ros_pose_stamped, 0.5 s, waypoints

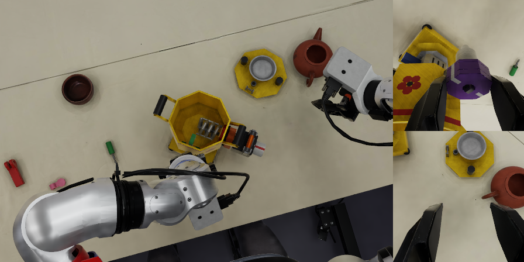R 307 -237 133, 42 41 -81, 70 -71 1, 47. L 233 36 118, 27 6 -96, -18 98 1, 38. Camera 139 34 833, 21 -5 -98, -22 -97 0
right_pose: {position: {x: 0.3070, y: -0.2367, z: 0.1327}, orientation: {x: -0.880, y: -0.361, z: -0.287, w: 0.113}}
right_gripper: {position: 0.0467}
left_pose: {position: {x: 0.2332, y: 0.0361, z: 0.1180}, orientation: {x: -0.090, y: 0.986, z: 0.017, w: 0.137}}
left_gripper: {position: 0.0377}

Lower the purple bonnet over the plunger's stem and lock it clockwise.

right_gripper: {position: 0.0475}
left_pose: {position: {x: 0.2334, y: 0.0358, z: 0.1058}, orientation: {x: -0.089, y: 0.986, z: 0.017, w: 0.138}}
left_gripper: {position: 0.0000}
